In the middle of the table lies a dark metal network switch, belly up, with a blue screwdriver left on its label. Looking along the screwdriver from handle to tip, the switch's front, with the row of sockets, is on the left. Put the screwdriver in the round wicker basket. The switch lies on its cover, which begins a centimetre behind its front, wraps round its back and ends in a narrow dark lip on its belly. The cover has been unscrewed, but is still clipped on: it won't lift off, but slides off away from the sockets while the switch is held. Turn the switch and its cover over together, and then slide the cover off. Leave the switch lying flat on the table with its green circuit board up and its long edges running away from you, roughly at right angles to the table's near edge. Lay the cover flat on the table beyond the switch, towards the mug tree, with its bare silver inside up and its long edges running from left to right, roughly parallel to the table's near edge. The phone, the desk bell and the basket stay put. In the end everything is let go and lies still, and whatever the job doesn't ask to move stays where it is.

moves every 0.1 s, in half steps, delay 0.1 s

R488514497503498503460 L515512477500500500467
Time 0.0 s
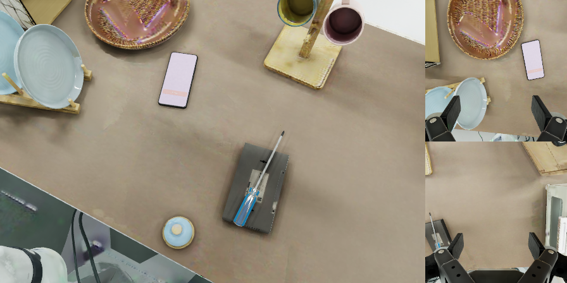C566 R617595312500600504584502446088e578557200 L453601395496600508591507460088e411558281

R475530493507494506460 L532524455498500499467
R464544487510492509460 L547536433498502499468
R470536483508494507461 L540528441501500498483
R470538474511494505477 L540528435
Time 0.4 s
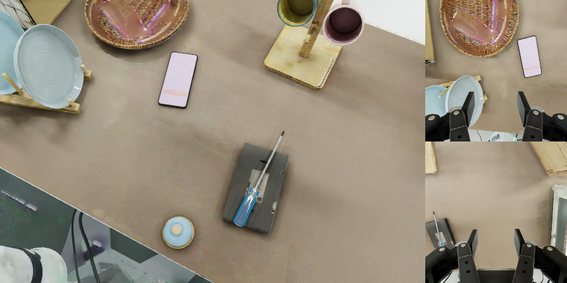C566 R614599313496600506585506448050e578557198 L458605391495600506591507458056e411557280

R469538470513492506483 L537528430
R464544466514490508500 L543534419503500497500
R474536467511494505500 L534526435
R474538467511494505500 L535528431
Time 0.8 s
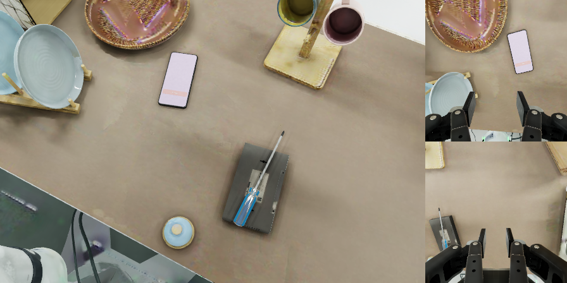C566 R609604312492599510587512451030e574555193 L464609383496600506590506458055e410556275

R472540469513494506500 L537530430
R465546469514492508500 L544536421501498496500
R475536472513494506500 L535528437
R473538471513492506500 L536530434
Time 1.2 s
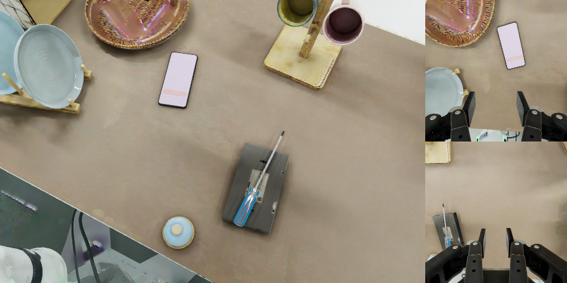C566 R603611309487598514587518455030e570554188 L471614373495600505590506457055e408555269

R471540473513492506500 L539530432
R465546471515492506500 L548536422502498494500
R474534476513494506500 L538526436
R472536475513494506500 L538528434
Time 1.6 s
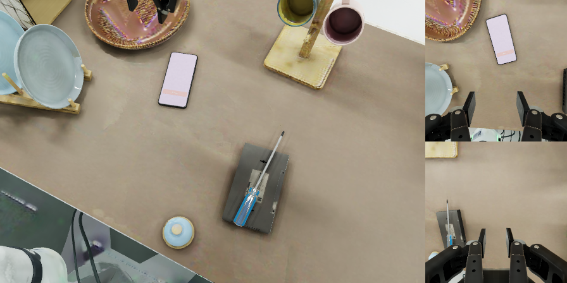C566 R599617308483597518588523459030e567554183 L477619364495600505590506456055e407555266

R468536474515492506500 L541530431500498494500
R464544475517492507500 L548534422500498494500
R471534477513494504500 L537526438
R469536476513494504500 L538528436
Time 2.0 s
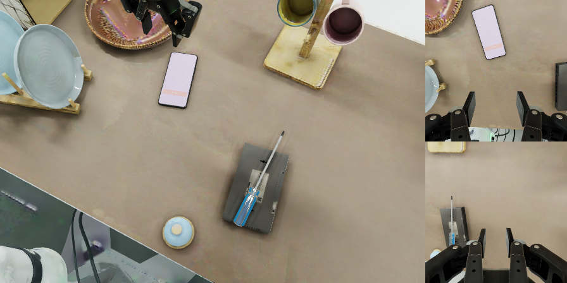C566 R594622306479595521588528463030e565553180 L483623355496600504589505456055e406555263

R468536476513492506500 L541528433
R461542476515492506500 L548534422500498494500
R473532479513494506500 L537526438
R471534479513494506500 L538526436
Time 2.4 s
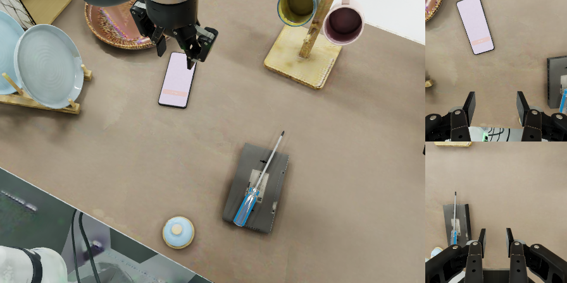C566 R590627304475594524588532466030e563553177 L488627348496600503589505455055e406555261

R469536478515492506500 L540528435502498494500
R463542477517492507500 L547532424502498494500
R473532479513494504500 L537524438
R473532477513494504500 L538526436
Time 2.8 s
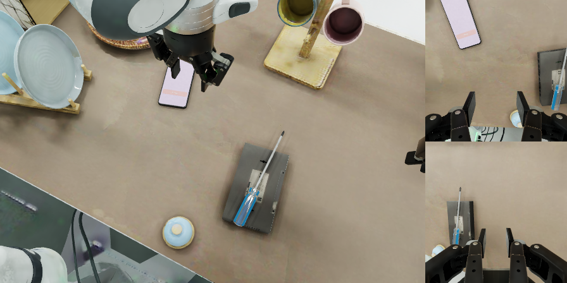C566 R585633303470592527588537471030e561554174 L494632339496600503589505455055e406555259

R469532478515494506500 L540528435500498494500
R465540477517492507500 L547532426500498494500
R475530480513494504500 L537524440500498494500
R473534479513494504500 L539526439
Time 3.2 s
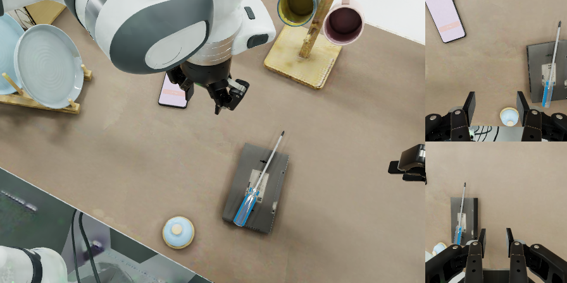C566 R580639301466589530587542476030e560554172 L500637331497600502589504454055e406555258

R470534481515494506500 L542528437500498494500
R464540479517492507500 L549534427500498494500
R475530480513494504500 L540526443
R475532480513494504500 L542530442
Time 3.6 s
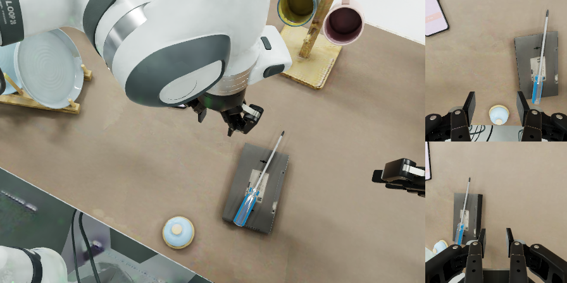C566 R576644299461586533586546481030e560554170 L505641322497600502588503453055e407555257

R472532481515494506500 L545534440
R466538480517494507500 L554540430497498495500
R476530482513496504500 L544534444
R475532480513496504500 L546540445
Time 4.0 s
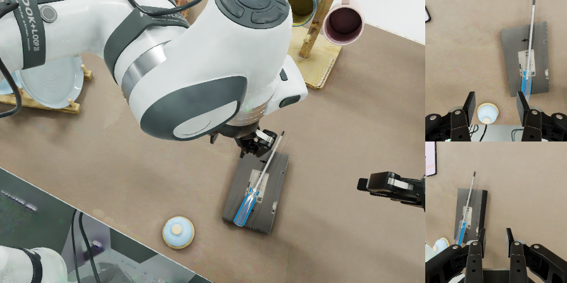C566 R571650297457583535585551486030e560554170 L511645313498600502588503453055e408555257

R472532481515494505500 L546546445
R466538480517492507500 L552554438497498495500
R476530482513494504500 L540544449
R476532482513494504500 L536554456
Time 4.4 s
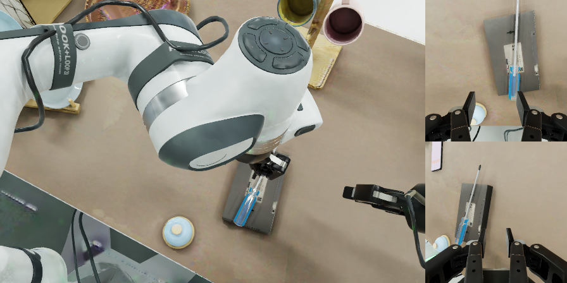C566 R565656295452579538583555492030e561554169 L517652305498600501588502452055e411555259

R474536484513494506500 L531566465
R471540485515494506500 L529576467
R479534487512496503500 L523564471
R484532491510496503500 L518558480
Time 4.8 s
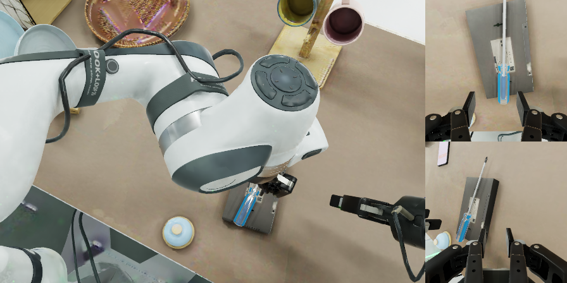C566 R560661293447575540581559497030e561554169 L520662300499600500588501452055e415556261

R485528494510496503500 L513550491
R487526494510496503500 L509544497
R489524495508498502500 L507540498
R493522496506498502500 L504534499
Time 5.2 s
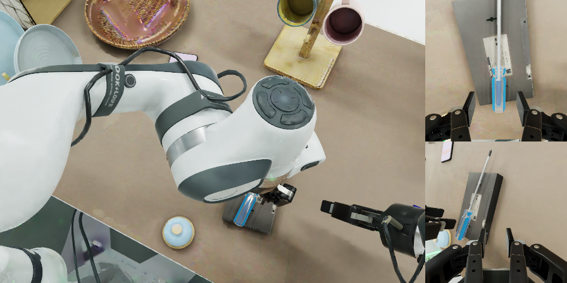C566 R558664292445572541580561500030e562554170 L521669299499600498588500453055e418556263

R495518496506498500500 L504528499
R497514497506498500500 L506524500
R497514497506498500500 L506522500
R497514497506500500500 L506522500
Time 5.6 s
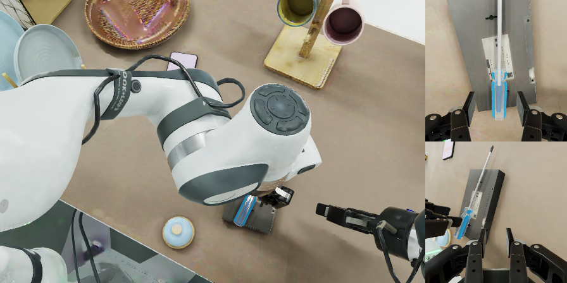C566 R556666291444571542579561502030e563554172 L521672299499600498588500453055e419556264

R497514497 L506522500
R501512498 L506518500
R502508499 L506512500
R504506499 L504506499
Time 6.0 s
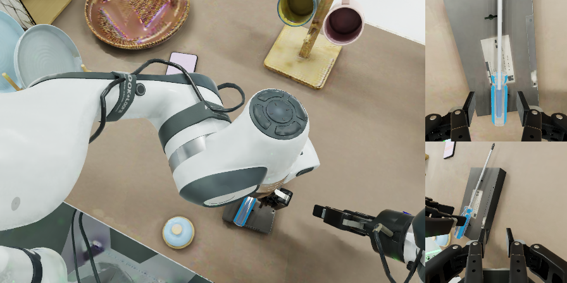C566 R555667291443570542579562503030e563553172 L521675299499600498588500453055e420557265

R504504499 L504502499
R504504499 L504502499
R504504499 L505500497
L502500499
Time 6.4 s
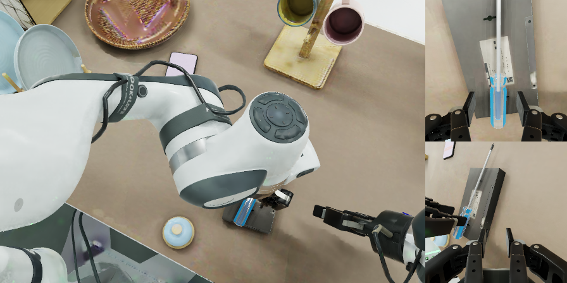C566 R556668291443570543579561503030e563553172 L522675299500600499588500453055e420557265

hold
hold
hold
hold
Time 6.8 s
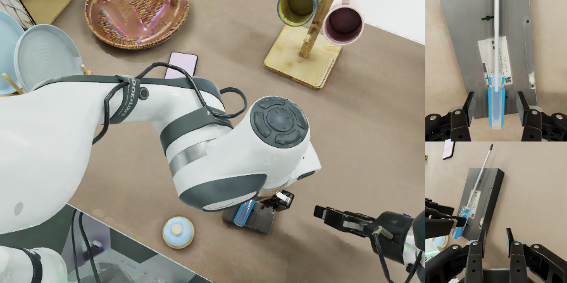C566 R556668291444570543579561504030e563553172 L522676299500600500588500453055e420557265

L499504502
L499510502
L499512502
L501516502
L503520503
L505520504
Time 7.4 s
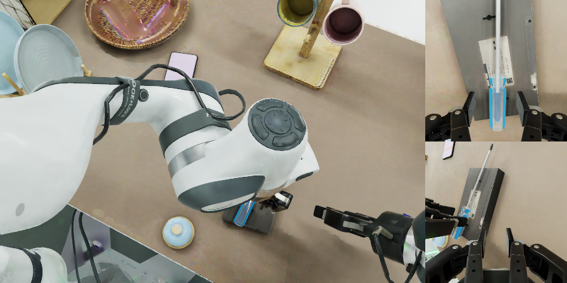C566 R556668291444570543579561504030e563553172 L522677299500600501588500453055e421557265

L505522504
L505522504
L505518504
L503520503
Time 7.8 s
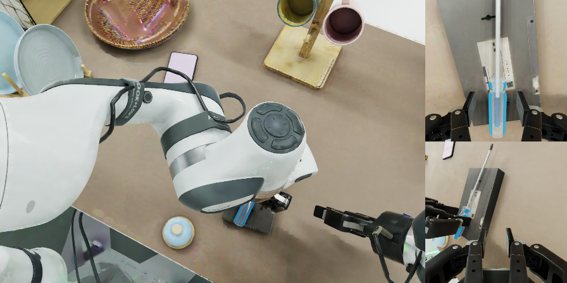C566 R556668291444570543579561504030e563553172 L522680299500600501588500453055e422557267

L503520503
L503520503
L504520501
L504522501
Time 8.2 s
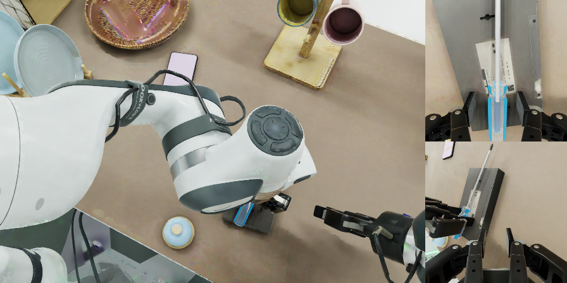C566 R556668291444570543579561504030e563553172 L522681299500600501588500453055e423558267

L500500500
hold
hold
hold
L500494500500500500460
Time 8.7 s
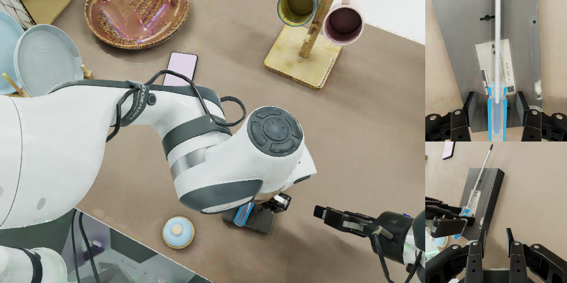C566 R556668291444570543579561504030e563553172 L522682299500600501588500453055e423558267

L500490500500500500460
L500490500500500500460
L499494498499500502462
L497496497499500502475
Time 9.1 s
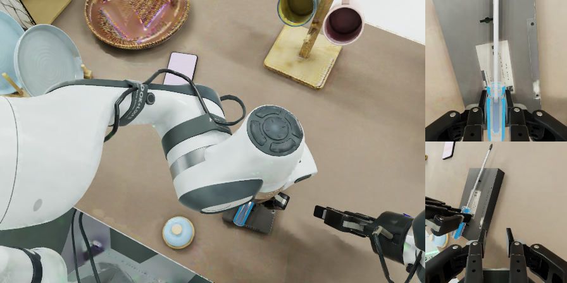C566 R556668291444570543579561504030e563553172 L523681300501600502588500453025e422558267

L497496497499500502475
L497496497499500502475
L497496497
L497496497
L497496497
L496496499
L498496499
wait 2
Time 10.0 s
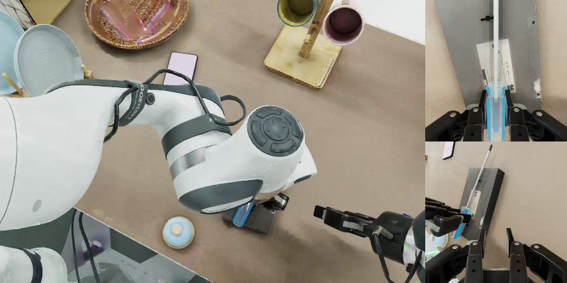C566 R556668291444570543579561504030e563553172 L522681299500600501588500453024e422558267

hold
hold
hold
hold
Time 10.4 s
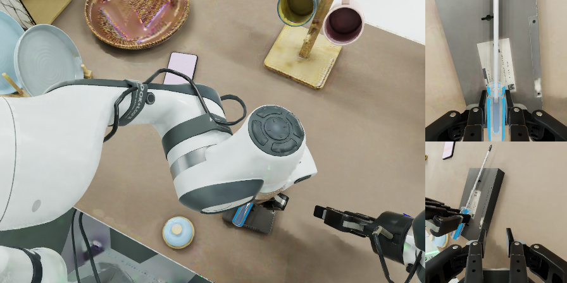C566 R556668291444570543579561504030e563553172 L522680299500600501588501453024e422557267

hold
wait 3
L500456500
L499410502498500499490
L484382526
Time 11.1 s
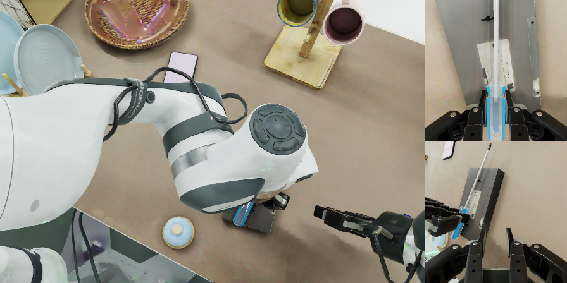C566 R556668291444570543579561504030e563553172 L523677300499600501589501454021e420557265

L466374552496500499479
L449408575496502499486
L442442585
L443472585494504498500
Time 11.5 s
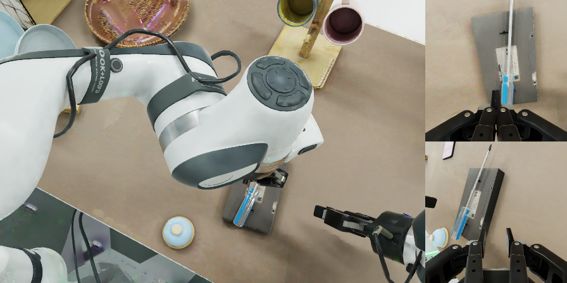C566 R556668291444570544579561504030e563553172 L518661306499600502589502455000e415556261

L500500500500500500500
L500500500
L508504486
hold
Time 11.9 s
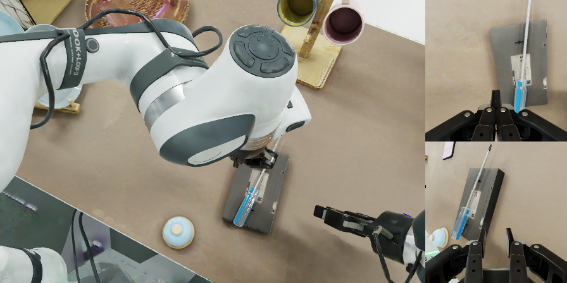C566 R556668291444570544579561504030e563553172 L515658311499600502589502455000e412555260

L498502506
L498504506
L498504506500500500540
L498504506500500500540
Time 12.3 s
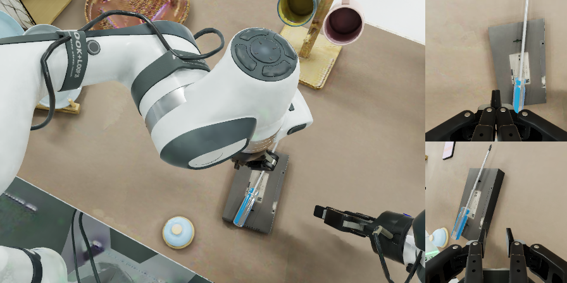C566 R556668291444570544579561504030e563553172 L515658311499600502589502455000e412555260

L498504506500500500540
L499504504500500500540
L501504502500500500530
L502504501500502500518
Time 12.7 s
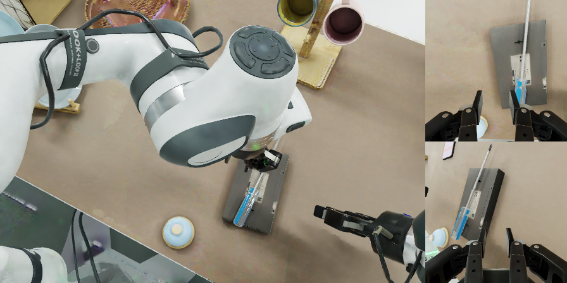C566 R556668291444570544579561504030e563553172 L515658312499600502590502456043e412555260

L502504501500502500506
hold
hold
hold
hold
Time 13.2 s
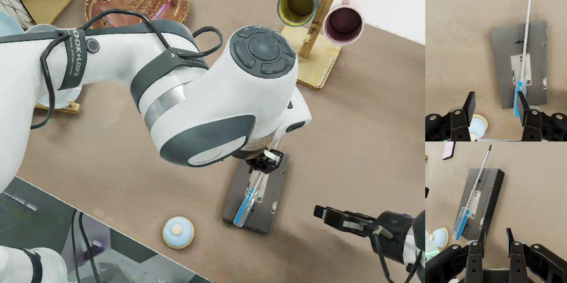C566 R556668291444570544579561504030e563553172 L515658312499600502590502456055e412555260

hold
hold
hold
L514518479
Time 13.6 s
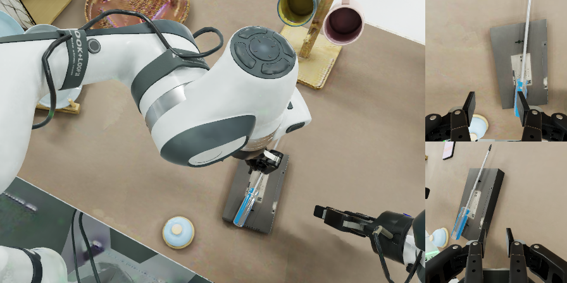C566 R556668291444570544579561504030e563553172 L515658312499600502589502455055e413555261

L526536460499502498500
L537552444497502497500
L539568439
L535572444496498499500
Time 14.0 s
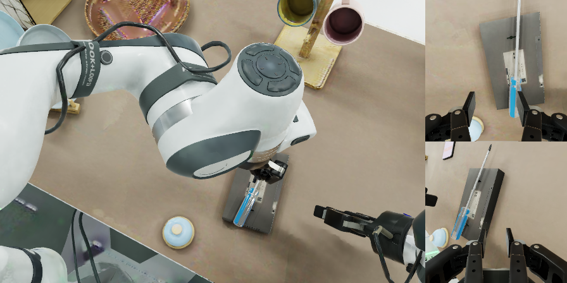C566 R556668291444570544579561504030e563553172 L519664306499600502588501452055e415556262

L528564454
L519558472
L511550484
L507542492
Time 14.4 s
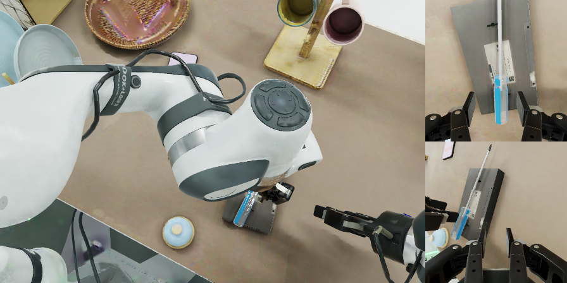C566 R556668291444570544579561504030e563553172 L522672301499600500587500451055e419557265

L504530493
L504526493
L502522492
L502522494
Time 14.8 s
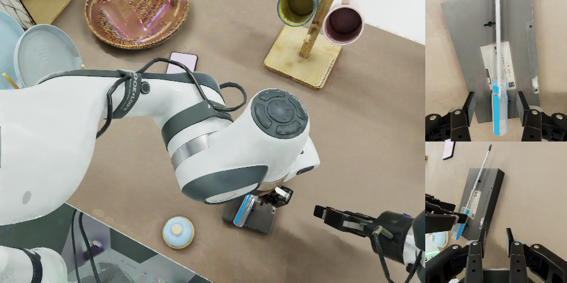C566 R556668291444570544579561504030e563553172 L522677301499600499587500451055e422557267

L502522494
L502522494
L502522494
L502518494
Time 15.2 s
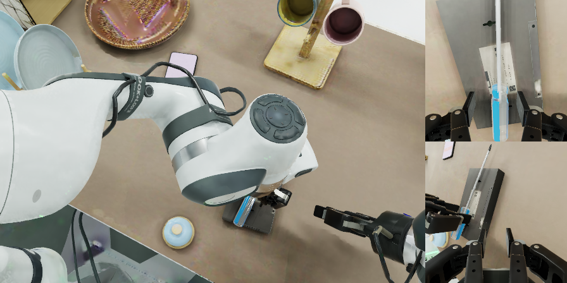C566 R556668291444570544579561504030e563553172 L522680301499600499587500451055e423558268

L502512494
L502506494
L502502494
L502502494
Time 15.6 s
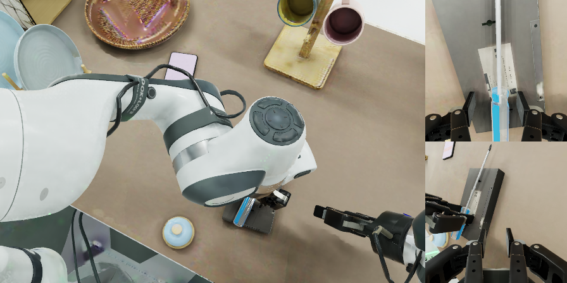C566 R556668291444570544579561504030e563553172 L522681301499600499588500452055e423558268

L502502494
L499502496
hold
hold
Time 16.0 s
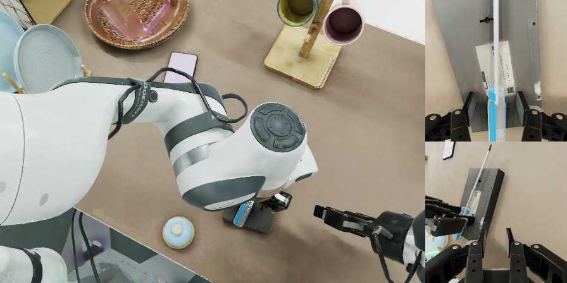C566 R556668291444570544579561504030e563553172 L523681300500600500588501453055e423558268

L499498504
L499498504
L499498504
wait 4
L500498500498500499460
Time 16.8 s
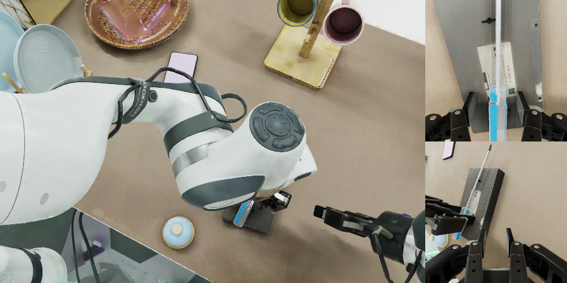C566 R556668291444570544579561504030e563553172 L522682300500600500589501454055e423558268

L500498500498500499460
L500498500498500499460
L497502497498500499461
L497504495498502501476
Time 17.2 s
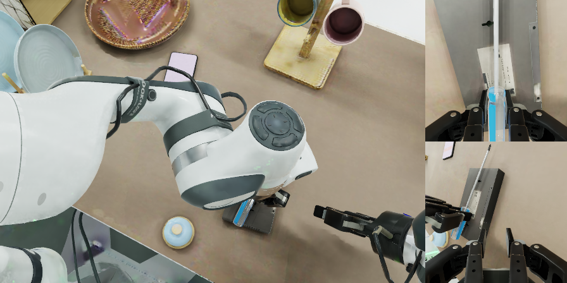C566 R556668291444570544579561504030e563553172 L523681301500600501589500454023e423558268

L497504495498502501478
L497504495498502501478
L497504495498502501478
L497504495
L497504495
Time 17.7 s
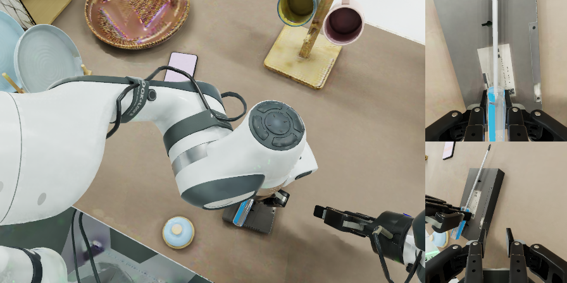C566 R556668291444570544579561504030e563553172 L523681301500600501589500454022e423558268

L497504495
L497504495
L497504495
L497504495
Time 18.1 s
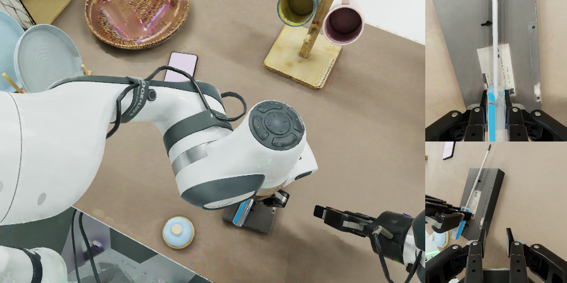C566 R556668291444570544579561504030e563553172 L523681301500600500588500453022e423558267

L497504495
L497504495
L497504495
L497504495
L497504495
L497504495
L497488495
L497470495
L494428498
L495386503
L480368540
L462368572
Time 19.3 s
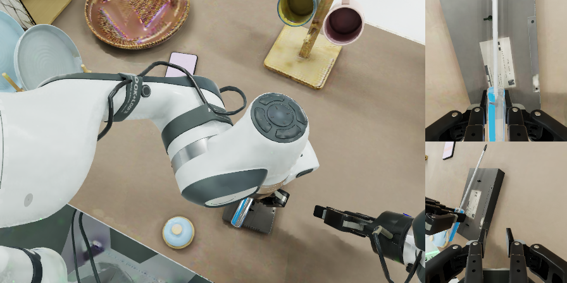C566 R556668291444570544579561504030e563553172 L522675300499600498588500453022e420557266

L448398591
L444428598
L446450592
L464466565
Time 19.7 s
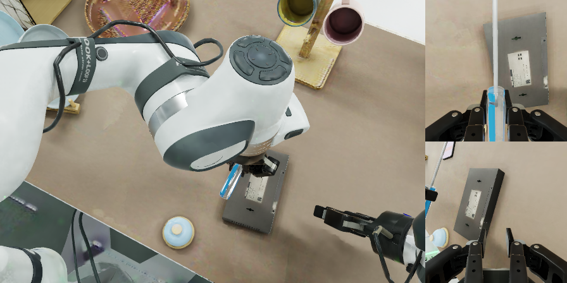C566 R556668291444570544579561504030e563553172 L515662312499600499588500453022e414555262

L465470561
L462468564
L455462576
L463464562
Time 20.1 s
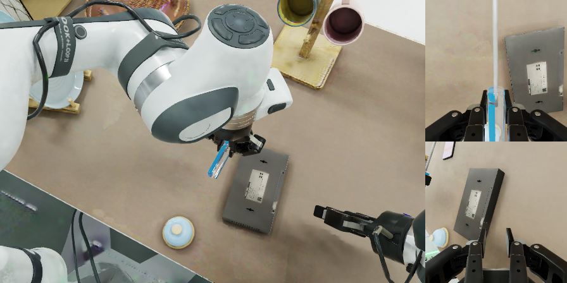C566 R556668291444570544579561504030e563553172 L509661321499600499588500453022e412555263

L462462566
L459462569
L453460580
L464464566
